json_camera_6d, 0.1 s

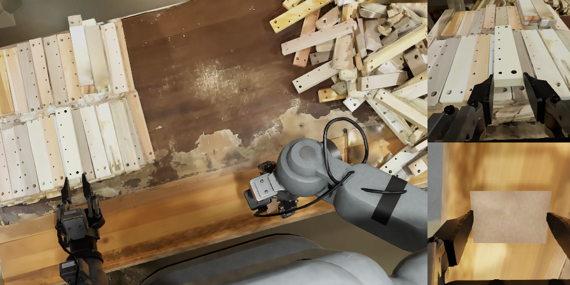R 124 109 1243, -7 19 98, -42 -90 15, 75. L -283 76 1177, -22 -80 55, 97 -24 4, 30. Camera 1257, 0 -16 -99
{"right": {"position": [0.124, 0.109, 1.243], "rotation": [-0.905, 0.398, -0.148, -0.418, -0.896, 0.146], "gripper": 0.075}, "left": {"position": [-0.283, 0.076, 1.177], "rotation": [-0.105, -0.546, -0.831, 0.969, -0.244, 0.038], "gripper": 0.030}}

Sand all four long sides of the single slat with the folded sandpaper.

{"right": {"position": [0.124, 0.110, 1.243], "rotation": [-0.905, 0.399, -0.150, -0.419, -0.896, 0.148], "gripper": 0.035}, "left": {"position": [-0.282, 0.082, 1.185], "rotation": [-0.106, -0.549, -0.829, 0.969, -0.243, 0.037], "gripper": 0.000}}
